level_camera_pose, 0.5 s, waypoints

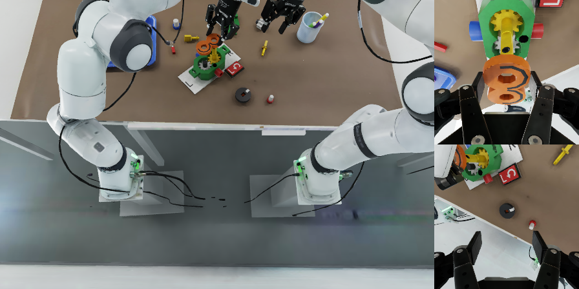R 194 737 645, -33 91 -26, 89 39 24, 71. L -1 833 692, -37 87 -34, 67 0 -75, 58. Camera 1001, 1 95 31, 100 -1 0
R549684411467591474589539524071 L500708423463587466567500425058

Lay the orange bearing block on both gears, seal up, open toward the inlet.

R549684411467591474589539524072 L500712423464587467567500425018
